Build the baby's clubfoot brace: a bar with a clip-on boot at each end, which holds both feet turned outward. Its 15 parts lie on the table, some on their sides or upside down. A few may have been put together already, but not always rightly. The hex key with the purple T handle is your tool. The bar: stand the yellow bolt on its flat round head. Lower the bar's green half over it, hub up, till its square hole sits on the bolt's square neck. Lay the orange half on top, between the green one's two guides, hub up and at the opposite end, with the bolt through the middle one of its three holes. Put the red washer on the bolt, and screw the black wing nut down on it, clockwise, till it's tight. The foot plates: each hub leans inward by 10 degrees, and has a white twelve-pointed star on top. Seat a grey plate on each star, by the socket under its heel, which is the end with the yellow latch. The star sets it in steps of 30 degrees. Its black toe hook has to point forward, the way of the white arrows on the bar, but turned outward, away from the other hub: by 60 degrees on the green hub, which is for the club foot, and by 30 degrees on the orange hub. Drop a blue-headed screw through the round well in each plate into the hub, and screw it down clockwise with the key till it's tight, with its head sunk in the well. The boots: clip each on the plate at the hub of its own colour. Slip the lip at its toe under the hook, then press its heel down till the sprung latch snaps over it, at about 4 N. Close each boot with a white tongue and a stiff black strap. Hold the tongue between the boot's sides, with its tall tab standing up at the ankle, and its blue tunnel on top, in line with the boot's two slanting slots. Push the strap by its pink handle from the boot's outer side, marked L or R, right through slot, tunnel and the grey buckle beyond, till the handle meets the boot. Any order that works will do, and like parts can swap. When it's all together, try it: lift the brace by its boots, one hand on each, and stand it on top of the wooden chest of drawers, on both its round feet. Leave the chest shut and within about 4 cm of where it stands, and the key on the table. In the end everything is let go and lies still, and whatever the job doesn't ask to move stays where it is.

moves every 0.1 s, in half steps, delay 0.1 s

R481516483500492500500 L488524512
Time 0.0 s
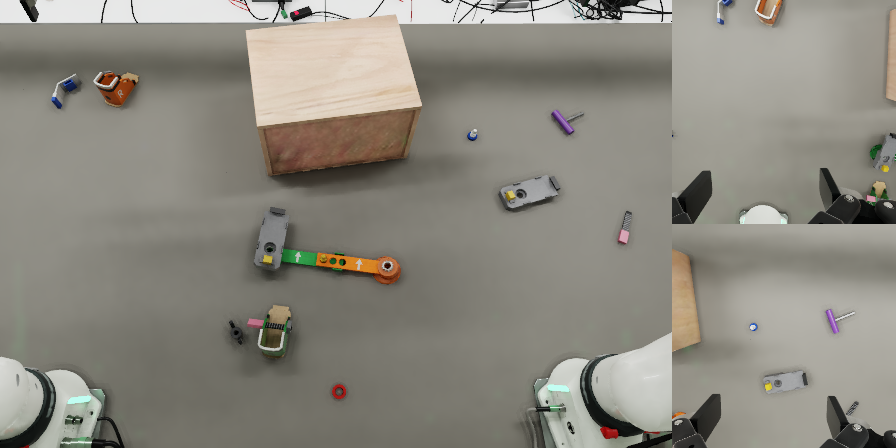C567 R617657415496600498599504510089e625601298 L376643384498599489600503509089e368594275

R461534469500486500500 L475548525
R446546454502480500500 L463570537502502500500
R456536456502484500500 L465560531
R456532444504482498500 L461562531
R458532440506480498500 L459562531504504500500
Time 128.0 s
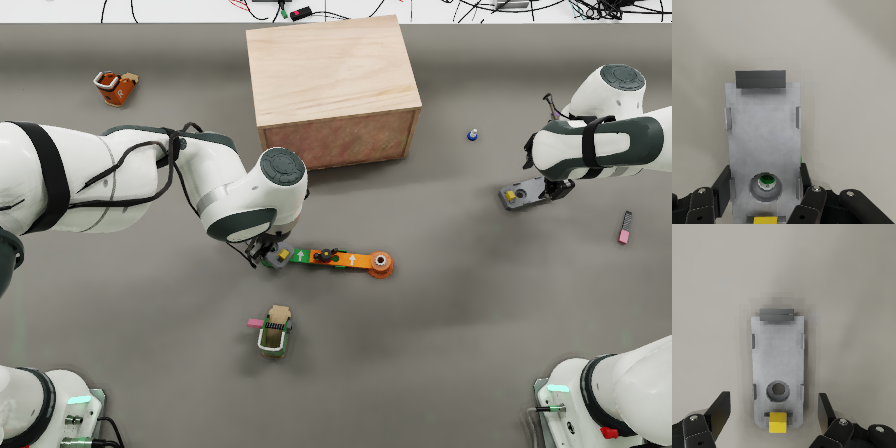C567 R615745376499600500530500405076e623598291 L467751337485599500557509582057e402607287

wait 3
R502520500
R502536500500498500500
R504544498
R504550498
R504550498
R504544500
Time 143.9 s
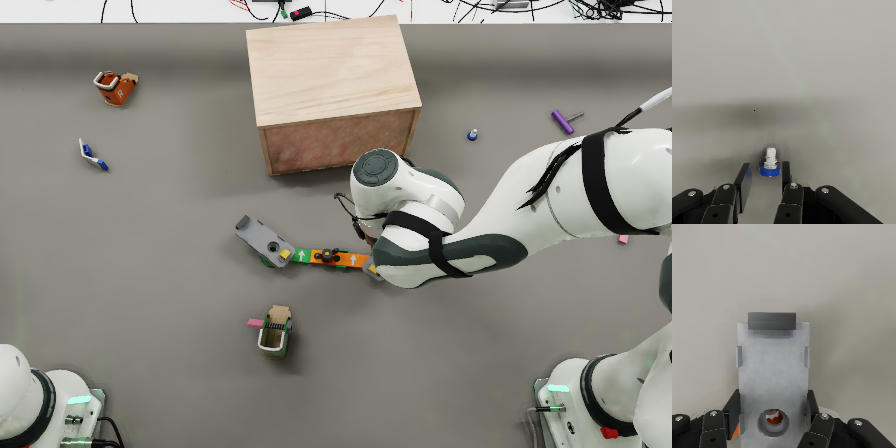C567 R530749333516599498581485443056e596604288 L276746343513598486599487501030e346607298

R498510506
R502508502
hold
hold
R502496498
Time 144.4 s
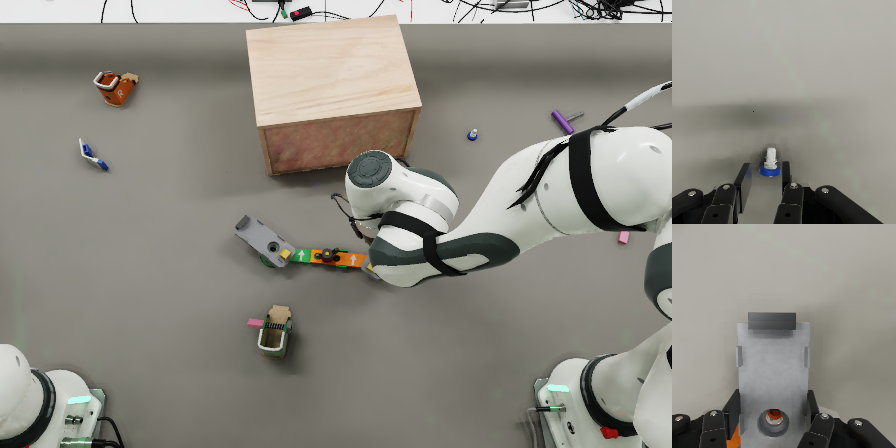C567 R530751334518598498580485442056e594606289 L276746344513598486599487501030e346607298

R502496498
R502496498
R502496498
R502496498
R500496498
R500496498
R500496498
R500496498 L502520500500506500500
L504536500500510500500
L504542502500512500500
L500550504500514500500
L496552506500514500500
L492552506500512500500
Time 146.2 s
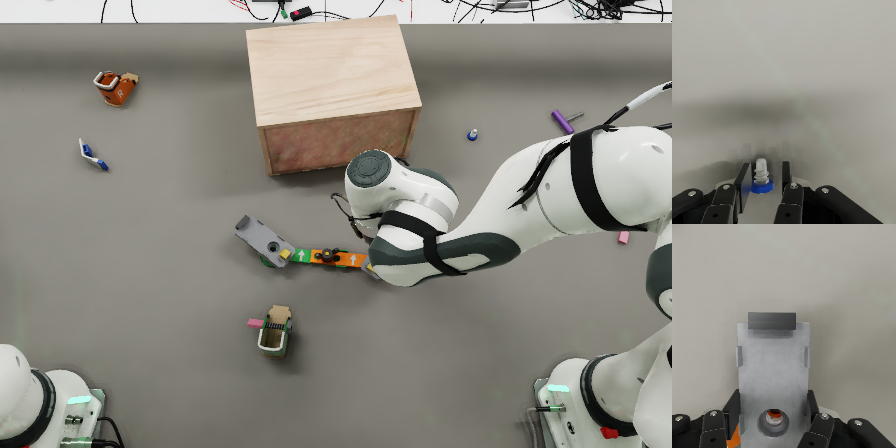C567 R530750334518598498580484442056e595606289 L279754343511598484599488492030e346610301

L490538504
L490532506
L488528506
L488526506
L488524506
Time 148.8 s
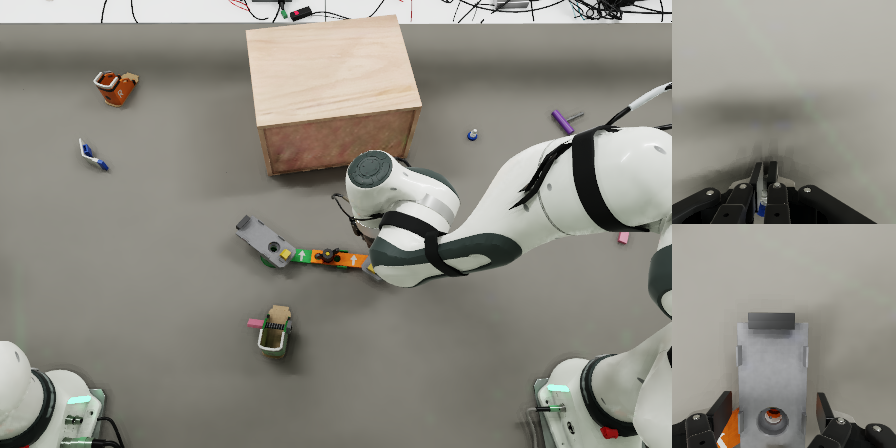C567 R530750333518598498580484442074e596605288 L278759343511598484599487490009e344612304

L504496502500500500491
L504496502
L504496502
L504496502
L504496502
R492472502 L502476502
R488444504500498502500 L502454502
R478424503506490502500 L518440501
R470414501512482504500 L532432497498498500491
R470426499518474505500 L558442492496496498491
R474442497520470503500 L579458487494494498491
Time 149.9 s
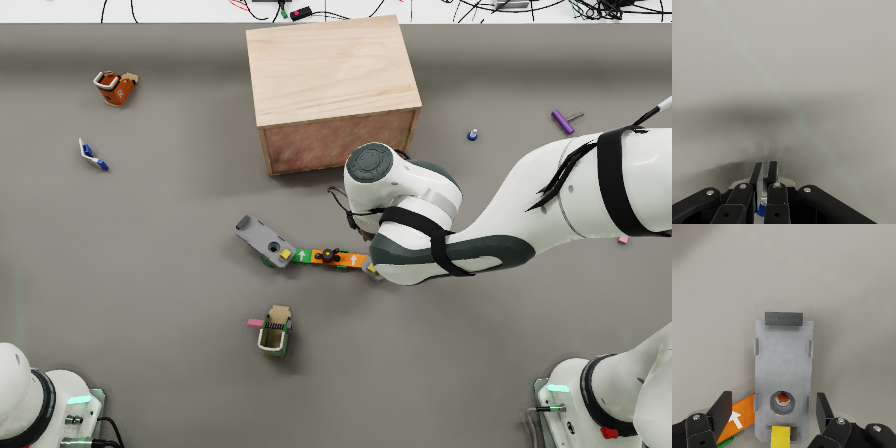C567 R526739335515599505583490446074e599602285 L283751346515598486598484491009e346609300

R480458495520470501500 L589470483494492498491
R486476496514478500500 L569480480494494500491
R484478497516480503500 L567482480494494500491
R480476501518478503500 L571480480494494500491
R476472501520476503500 L579478483494494500491
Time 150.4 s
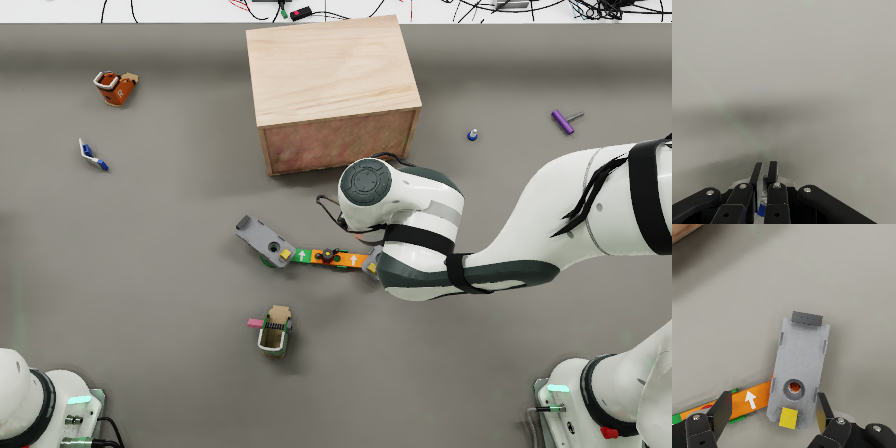C567 R522733335512598518591496459074e602600280 L298747346520597486598479496009e351603294

R480474497516480503500 L565480484494496502491
R480472495516480503500 L569478486494496502491
R480470497520478503500 L573478487494494500491
R478468499522476503500 L580476489494494500491
R482474497516482503500 L562480488496494502491
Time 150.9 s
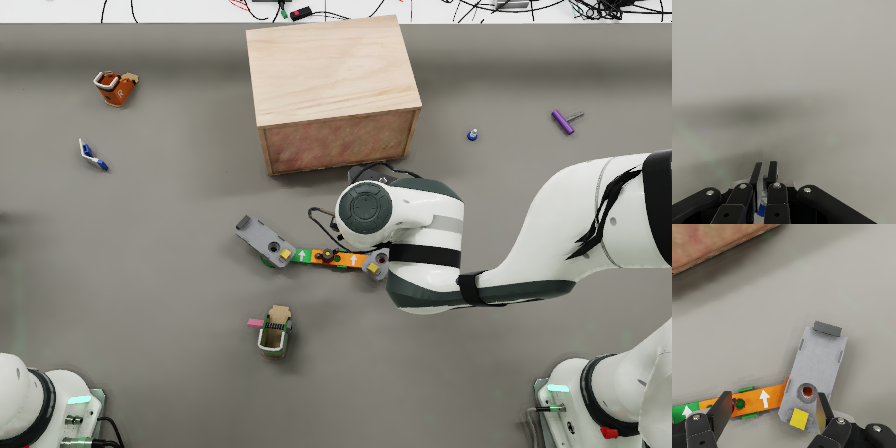C567 R518728335508595531596501472074e604599278 L314745346524596485597475500009e354600288

R480472495516482501500 L564480488496494502491
R478470499518480501500 L568478488496494500491
R474466499522476499500 L578478489496494500491
R480474497518480501500 L562480490496494502491
R480472495518480499500 L566480492498494500491
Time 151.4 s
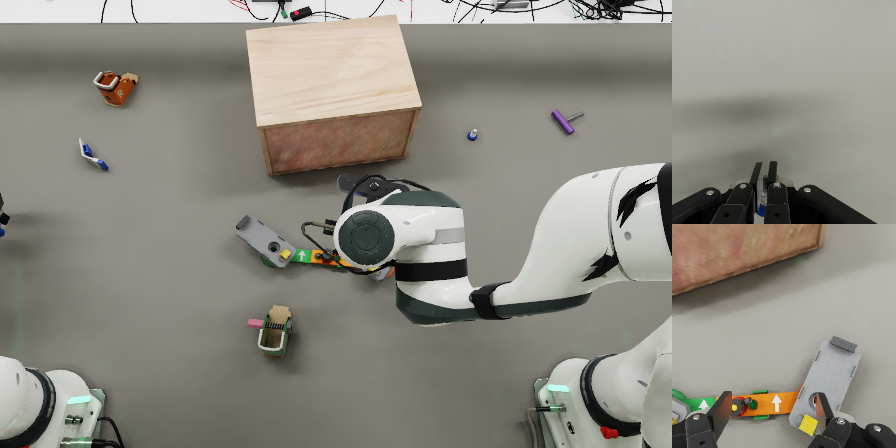C567 R514723335504591542599503484074e606598275 L329742346528595484596472503009e357597282

R480470497520480499500 L572478493498492500491
R476466499522478497500 L582478495496492498491
R482472497518484499500 L568480496498492500491
R482470497518484497468 L572480499498490498491
R482468501520482495468 L576480499498490496491
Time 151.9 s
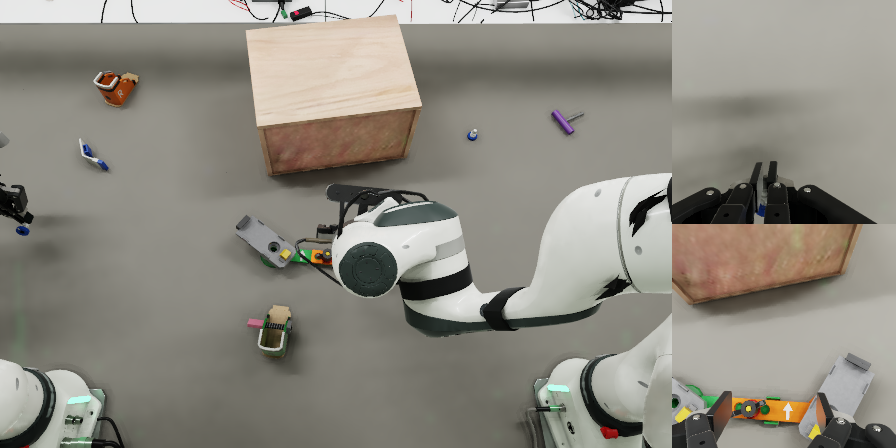C567 R510719334499585552600503497072e607597274 L342739345530594482595471506009e359595277

R480464501524480493470 L588480499498488496491
R484468501520484495485 L572482501500490496491
R482466501520484495500 L574482501500490496491
R482464503522484493500 L578480501500488496491
R478460503526482491500 L588478501498488496491
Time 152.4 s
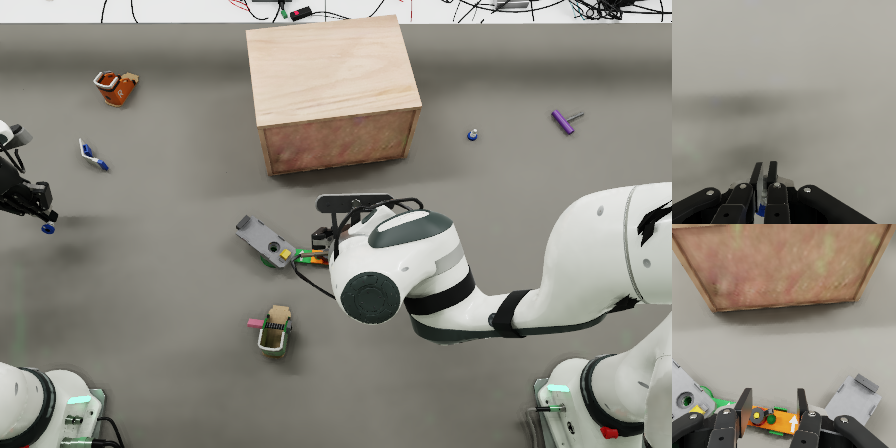C567 R507714335494579562600500509042e607597272 L357737345535592482594467510009e361594273

R482466501522486493500 L572482501498490498491
R478466501522486493500 L574480501498490496491
R474462503524486493500 L578480501498488496491
R470458505526484493500 L586480501498486496491
R474464505522488495500 L570482500498488498491
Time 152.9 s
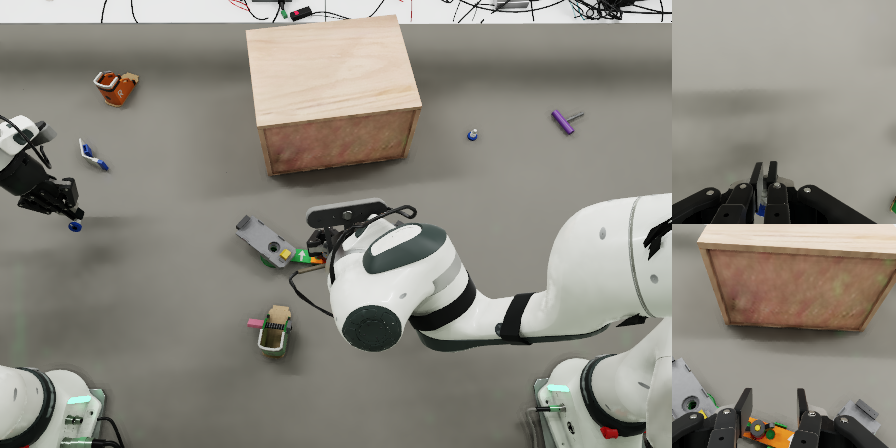C567 R504709334491570571598493519042e607597271 L372734346539590482592464515009e363593270

R472464505522488493500 L572482501498490496491
R472462505526486491500 L576482503498488496491
R468460505528484491500 L586480503498488496491
R470468503522488493500 L568484500498490498491
R476478503514492494500 L570482500498490498491
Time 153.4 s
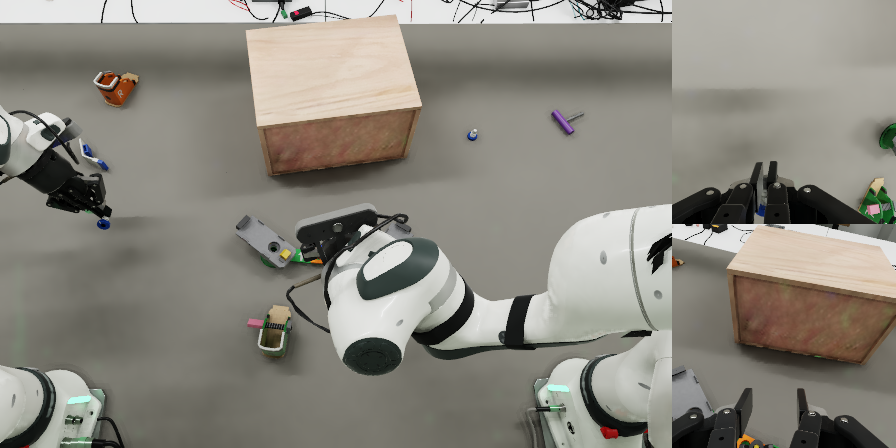C567 R501704334486560579595486527042e607597270 L388731346543589482590461519009e365593268

R482486503508496496500 L574482503498488496491
R486492506506498498500 L584480503498486496491
R488494506 L568484502498488498491
R488494506 L570484504498490498491
R488494506 L574484509500488498491
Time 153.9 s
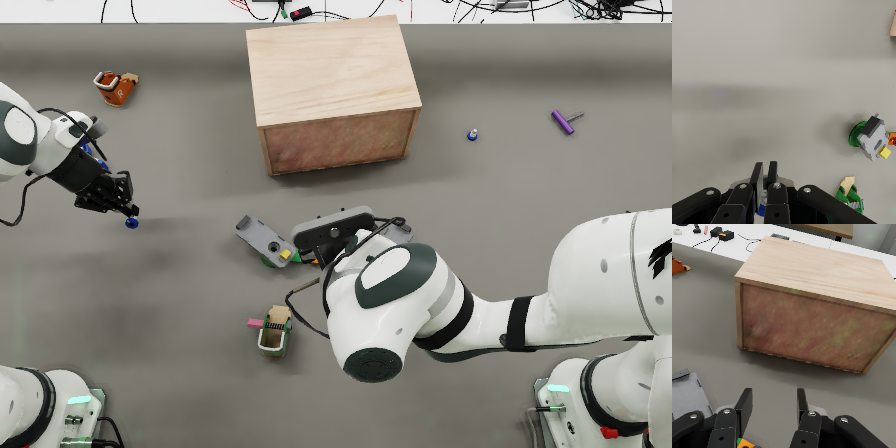C567 R500702334486558580595484528042e607597269 L402729345547586481588458523009e366592267

R488496504 L584482511500488496491
R488500502 L566486512500488498491
R492504502 L568486514500488500491
R494508502 L573486517498488498491
R496508502 L585484519498486498491
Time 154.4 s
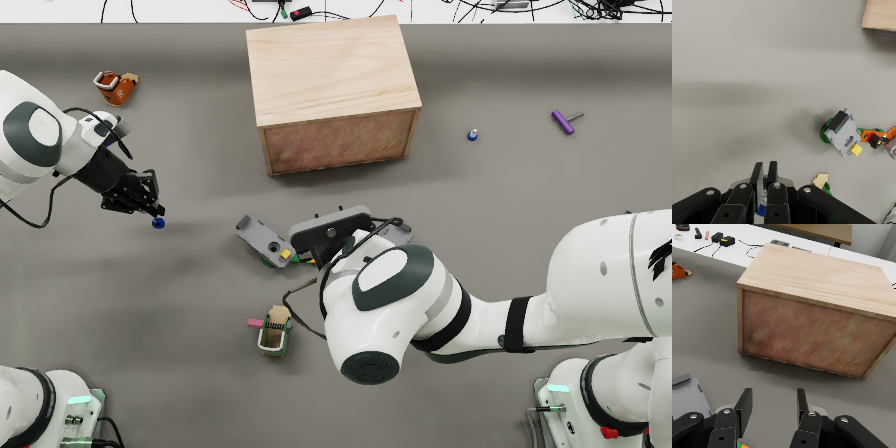C567 R499701335486557581595484528042e606597269 L417726345551584481585454527009e368592266

R498506502 L567488518500488500491
L569492520500488500491
L573492521498488498491
L585492521496488498491
R502496502 L569498520498488500491
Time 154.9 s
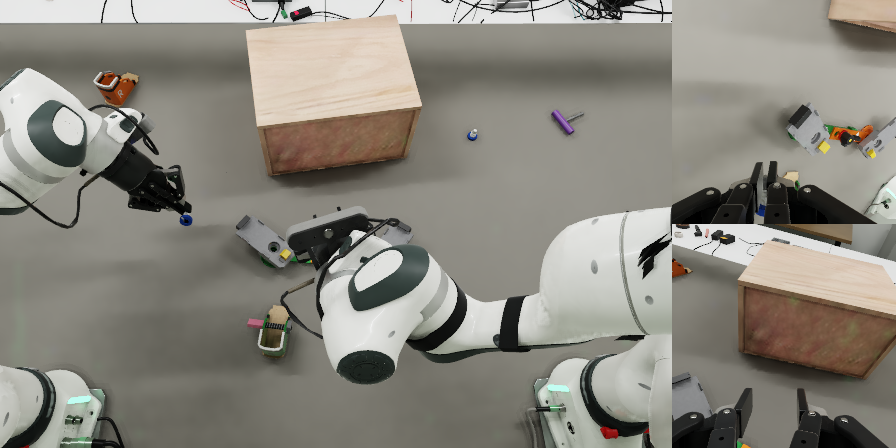C567 R498702335486557581595483528042e605597270 L432721344555581482582451531009e370592266

L573502523498488500491
L577506525496488500491
L589506525494488498491
L573510527496490500491
L577510529496490500491
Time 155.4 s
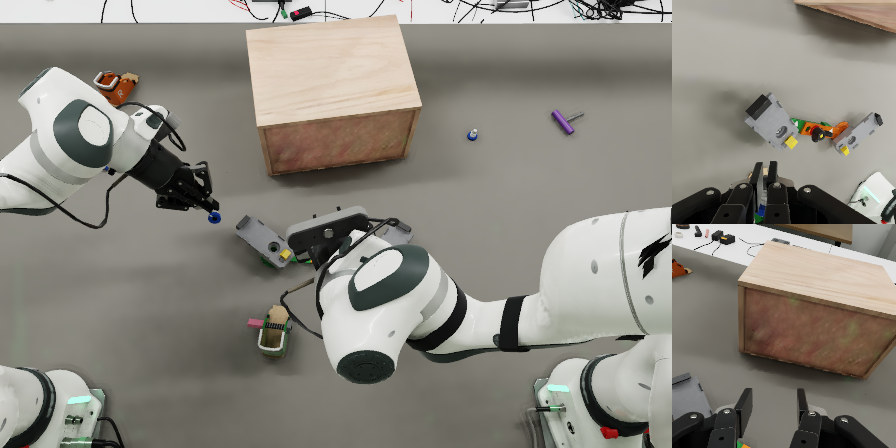C567 R498702335486557581595484528042e605597270 L446718344559579482579449535009e373593267

L581508529496488500491
L591504527494486498491
L575508525496488500491
L577508525496488500491
L583508527494488498491
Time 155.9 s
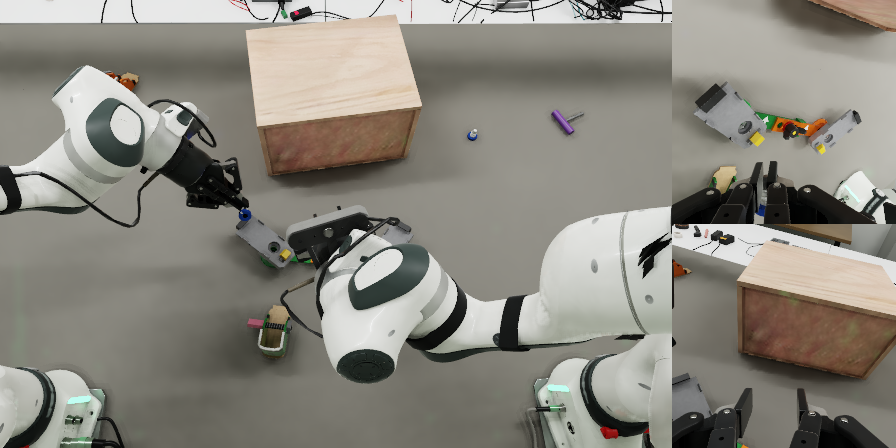C567 R498702335486557581595484528042e605597270 L460715345562577482576448538009e377594270

L593506527494488498491
L577510527496488500491
L581510527496488500491
L587510527494488498491
L593506527494488496491
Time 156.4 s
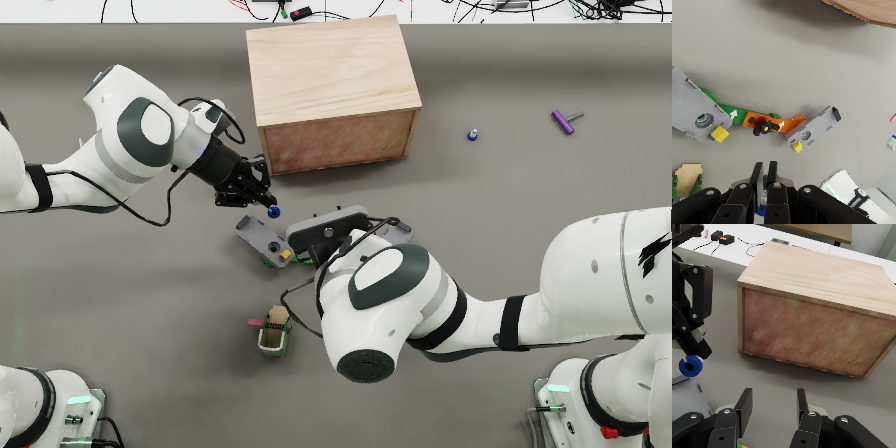C567 R498702335486557581595484528042e605597270 L474712345565574482573446542009e381595274

L579510527494488498491
L573512527496488500491
L563514526496488500491
L557512526496490500491
R502502498 L551514524496490500491
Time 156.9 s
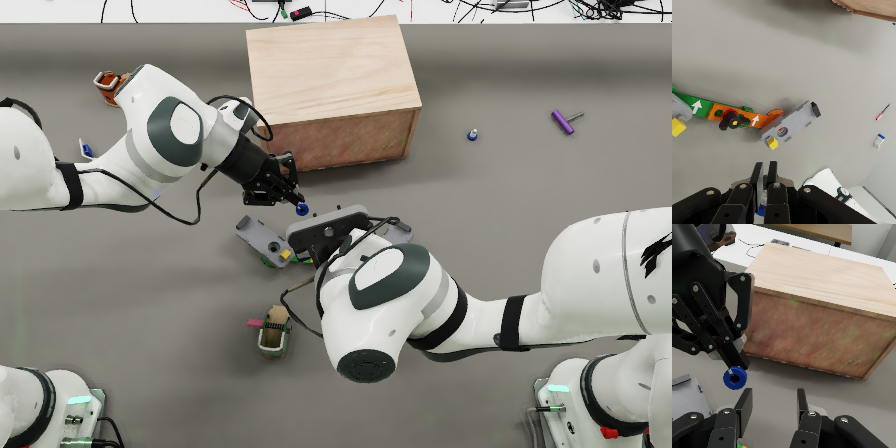C567 R498702335486557581595484528042e606597270 L487710346567572482570445545009e385597277

R502502498 L545514526496490500491
L539516525498490500491
L535516523498490500491
L531516523498490502491
L531516521498490502491
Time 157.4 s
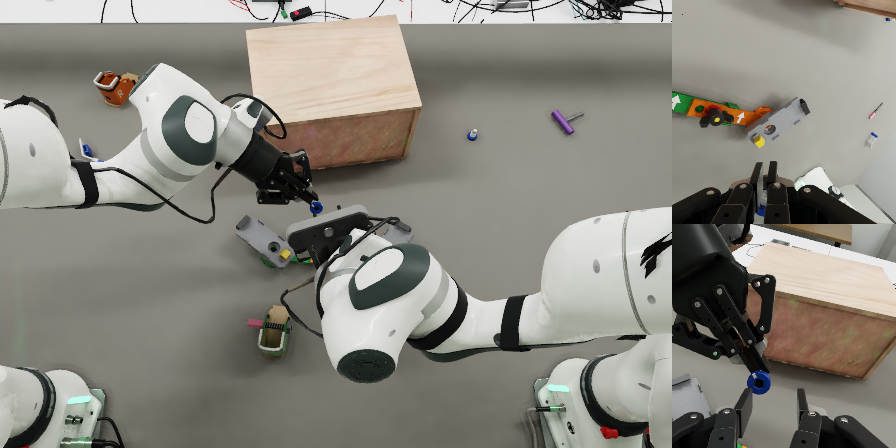C567 R498702335486557581595483528042e606597270 L492710346569570482569445547009e387598279

L531516521498490502491
L527518521498492502491
L521520521498492502491
L515520523498492502491
L513520522498492502491
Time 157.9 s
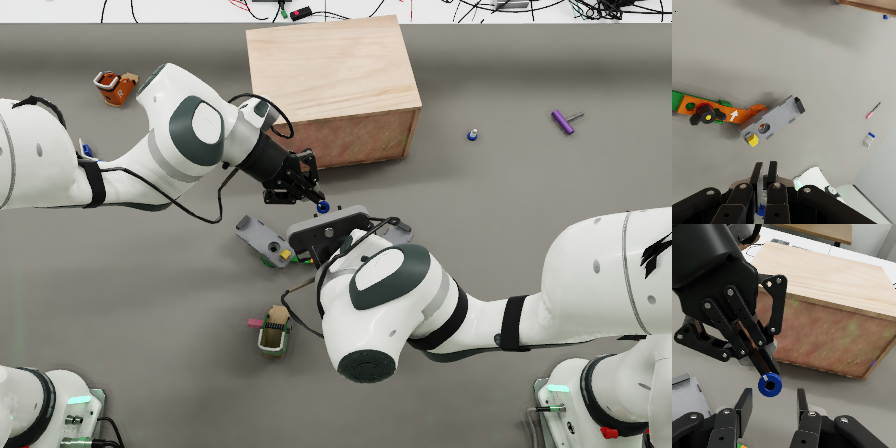C567 R498702335486557581595483528042e606597270 L495709346569570482569445547009e388599280

L511520522498492502491
L511520520498492502491
L511518518500494502491
L510514512
L506506506
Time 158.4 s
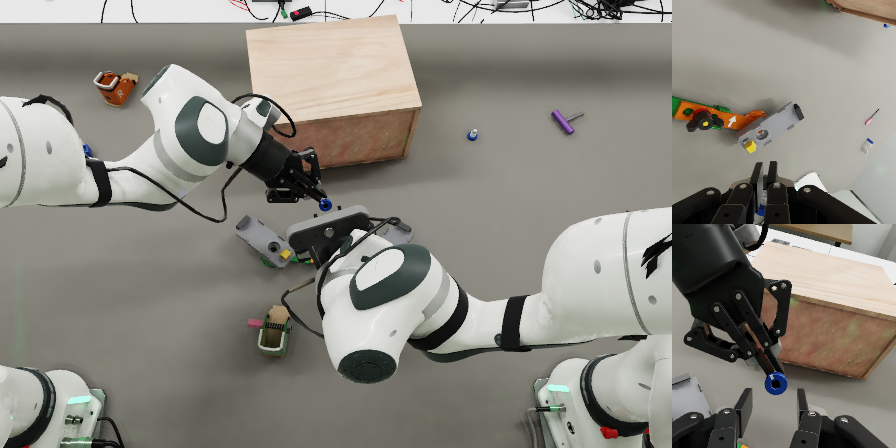C567 R498702335486557581595483528042e606597270 L496712349569571484568446550009e389600281

hold
L498496500
L496494498
L496496498
L496496496
L496496496
L496496496
L496496496
L496496496
L496496496
R502510510 L496496496
R501518520 L496496496
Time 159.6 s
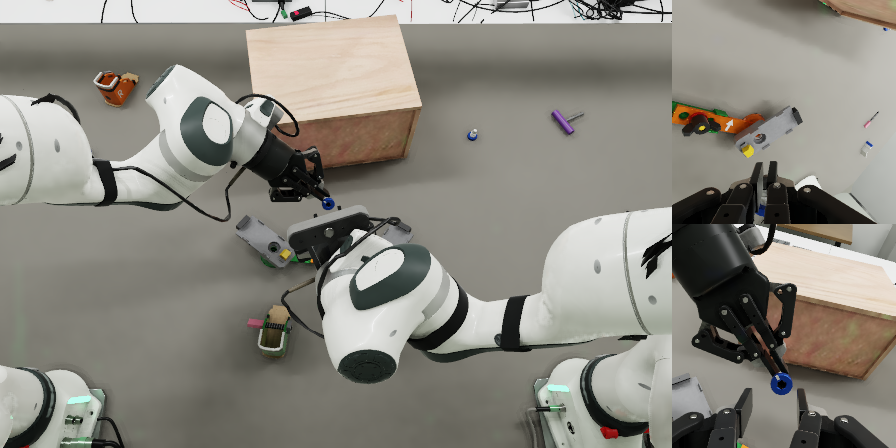C567 R498702335486557581595483528042e606597270 L497712349569571484567445550009e390600282

R501518522 L494498496
R497520528502498502500 L494500496
R493522528 L496502496
R493524528 L496502498
R491526526
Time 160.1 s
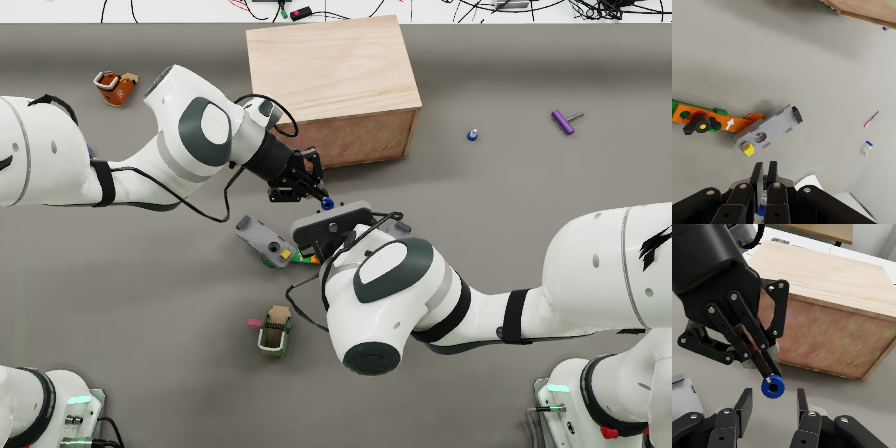C567 R500703338485557581594483529042e606597271 L496712349569571484567445550009e390600282

R489528526
R487526522
R485524519
R483522519
R483522519
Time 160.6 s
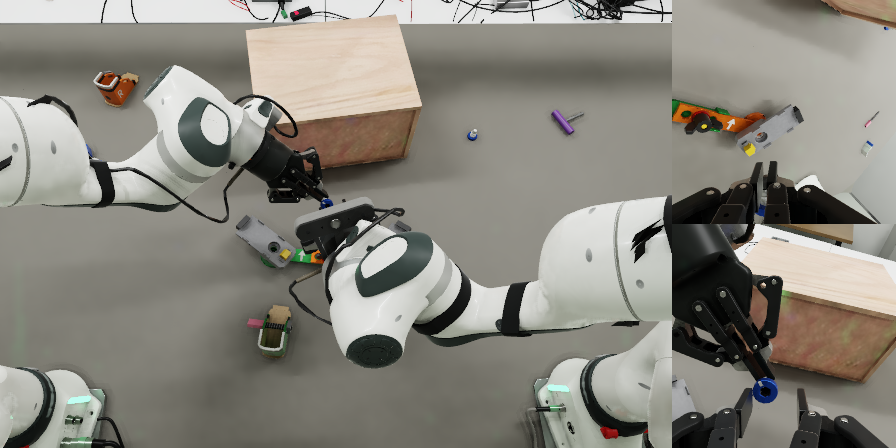C567 R500705340485557581594483529042e605597271 L496712349569571484567446550009e389600282

R481522521
R481520519
R481518517
R479514515
R479514515
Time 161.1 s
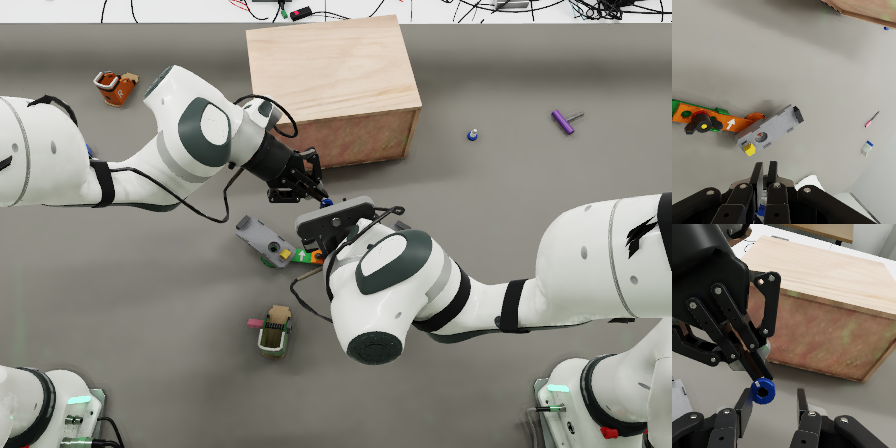C567 R501706341485556581594483529042e604598272 L496712349569571484567446550009e389600282

R482512513
R486510510
R490506504
R494500500
R498496498
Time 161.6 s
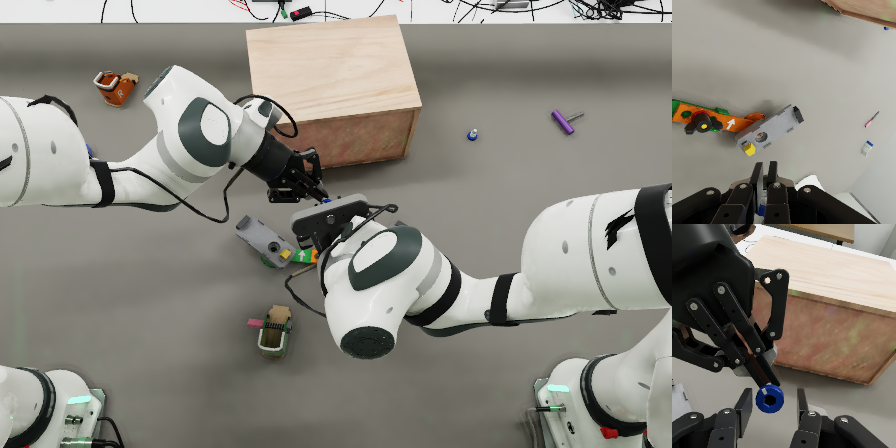C567 R498709343485556581594484529042e601599274 L496712349569571484567446550009e389600282

R502494496
R504494496
R504496496
R504496496
R504496496
R506496498
R506496498
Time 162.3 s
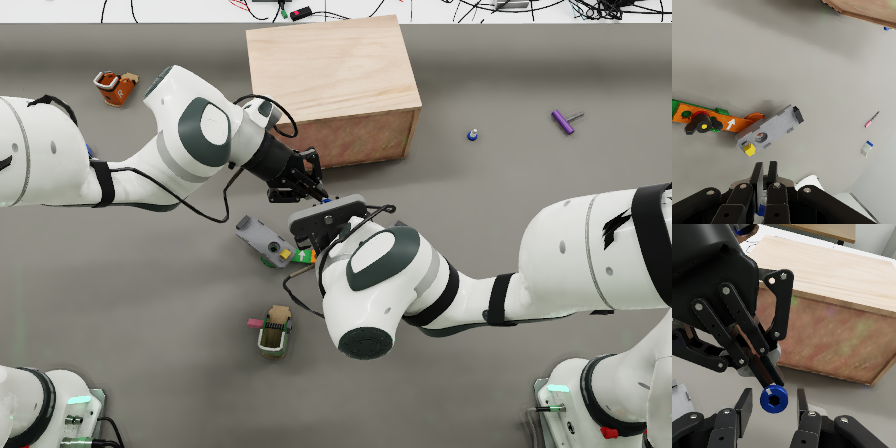C567 R497709343485556581594484529042e601599274 L496712349569571484567446550009e389600282

R506496500
R506496500
R506496500502500500460
R506496500502500500460
R508496500502500500460
R506498500500500500476
R506498498500500500477
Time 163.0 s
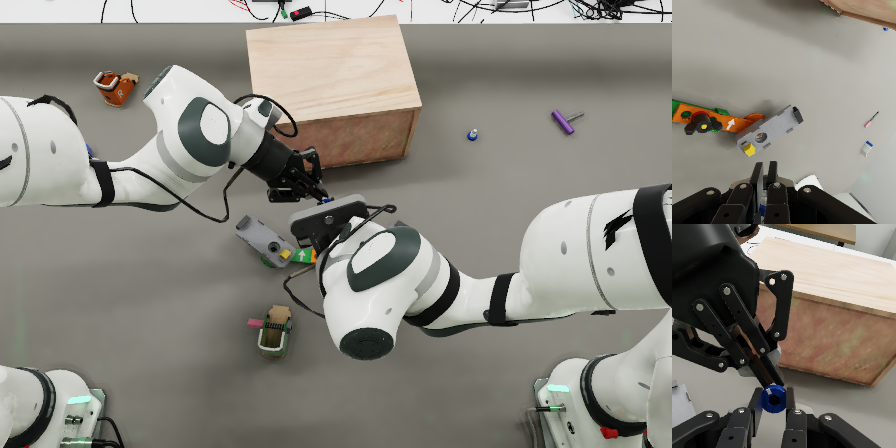C567 R497708343484556581594484529023e601599274 L496711349569571484567445550009e389600282

R506498498500500500477
R506500498500500500476
R504500498
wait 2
L498504502
L498504502
L498504502
L498504502
L498504502
L498502502
L498504502
L498504502
L498502502
L498502502
L498502502
L498502502
L498502502
L498502502
L498502502500500500514
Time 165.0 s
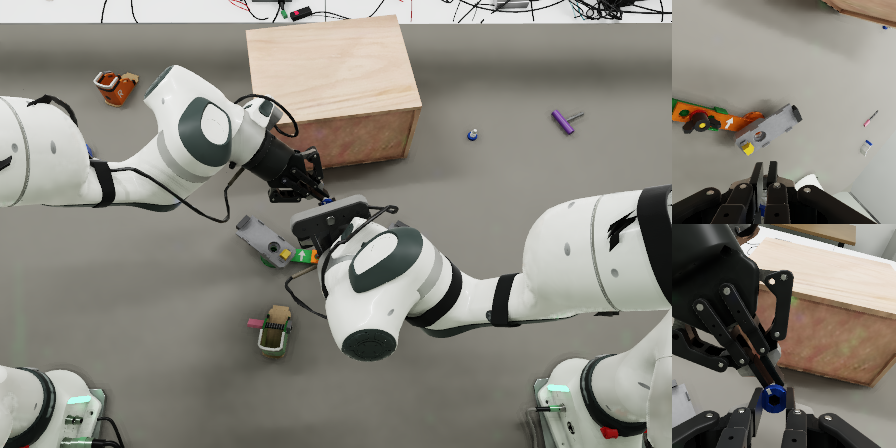C567 R498708343484556581594484529023e602599273 L497711349569571484567445550009e389600282

L498502502500500500514
L498502502500500500514
L500502500498500500507
R490496500 L510498490
R486496500 L514496487
